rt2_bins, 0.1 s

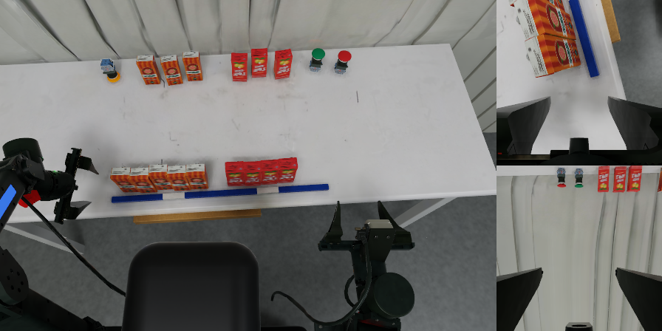R 253 -269 261, 100 -1 -8, 1 100 0, 79. L 360 337 110, 27 -24 -93, -91 25 -33, 70. Camera 61 -48 927, 39 -1 -92, -2 -100 0

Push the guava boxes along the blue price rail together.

0 128 128 128 128 128 128 13 125 126 132 137 118 121 13
